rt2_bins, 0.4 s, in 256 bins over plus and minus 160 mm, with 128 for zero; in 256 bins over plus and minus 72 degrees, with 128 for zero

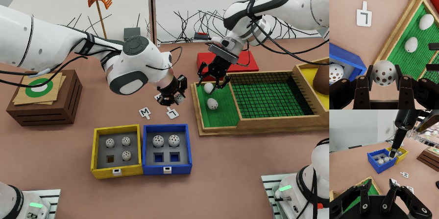R 411 -205 191, -53 56 -64, 64 76 12, 62. L 342 -86 217, 19 -41 -89, 51 -74 44, 37. Camera -195 7 869, 60 -4 -80, -7 -100 0

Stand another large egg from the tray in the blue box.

0 137 97 108 101 93 181 74 82 203 114 140 137 138 151
